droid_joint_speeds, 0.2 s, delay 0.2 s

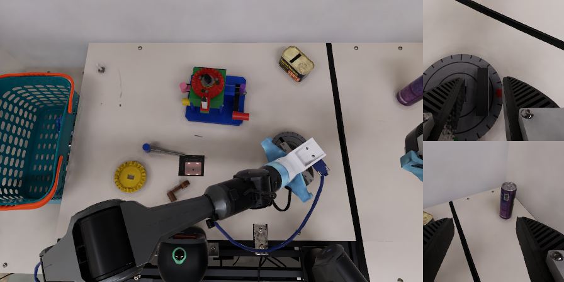R joints -57 38 -39 47 41 -51, 234 -420 289, 84 -39 -38, -42 -91 1, 68. L joints -68 124 -87 29 14 -35, 249 -247 54, 38 -61 -70, -85 -53 0, 39. Camera 109 -27 685, 29 1 -96, 1 -100 -1

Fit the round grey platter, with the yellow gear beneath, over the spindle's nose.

[0.00, 0.00, 0.00, 0.00, 0.00, 0.00, 0.26, -0.01, 0.00, 0.00, 0.02, 0.01, -0.02, 0.57]
